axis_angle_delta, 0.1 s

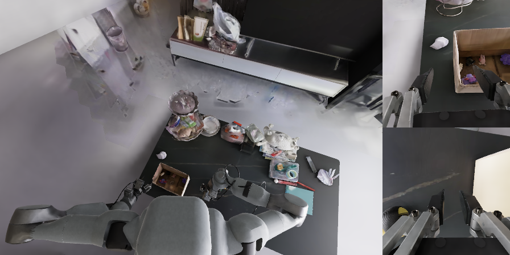R 197 -92 137, -11 33 -94, 31 91 28, 25. L 258 274 212, 67 -22 -71, -31 -95 0, 60. Camera 77 -37 1403, 43 3 -90, 5 -100 -1

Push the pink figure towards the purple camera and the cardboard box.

done
